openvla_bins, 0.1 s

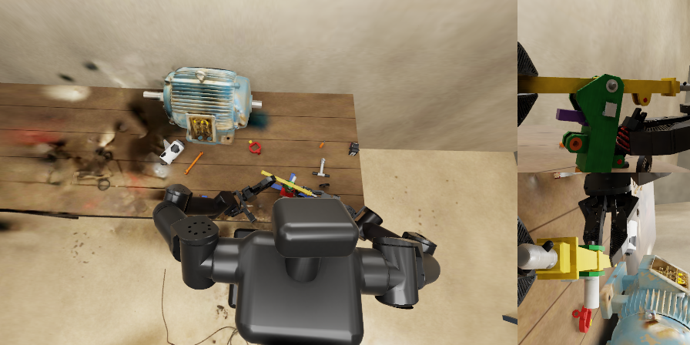R 193 96 1107, -85 -36 38, 47 -85 25, 24. L 69 32 1086, 84 -54 5, 17 34 93, 16. Camera 1179, 0 -29 -96

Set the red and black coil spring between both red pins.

127 127 128 122 136 126 0 128 128 128 128 128 128 0
